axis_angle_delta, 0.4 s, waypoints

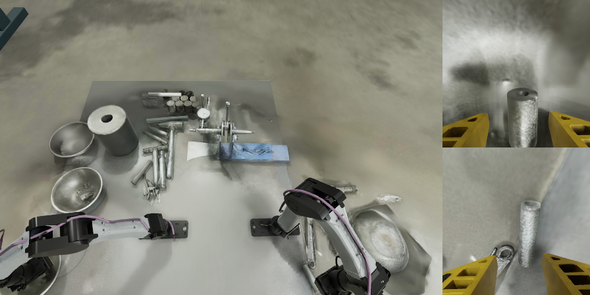R -198 -359 85, -1 4 -100, -42 91 4, 38. L -138 656 33, 12 13 -98, 66 -75 -2, 48. Camera -193 20 969, 52 -3 -85, -3 -100 2

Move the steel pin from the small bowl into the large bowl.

right position: -0.4 0.6 -2.2; rotation: 0.32 0.39 -0.87 2.9; gripper: 3.7
left position: -0.1 -0.4 -1.5; rotation: -0.98 -0.17 0.02 1.2; gripper: 4.7
